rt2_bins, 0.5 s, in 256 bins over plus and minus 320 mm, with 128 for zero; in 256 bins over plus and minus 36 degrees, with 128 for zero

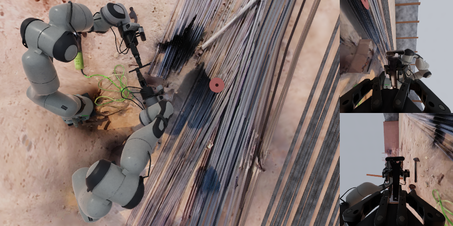R 448 254 231, 1 100 -1, -1 -1 -100, 25. L 473 288 232, -5 -100 -2, -2 -2 100, 60. Camera 480 -109 1305, 3 6 -100, 92 -40 1

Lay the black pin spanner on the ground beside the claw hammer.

0 128 128 128 128 128 128 255 128 125 128 129 128 127 92
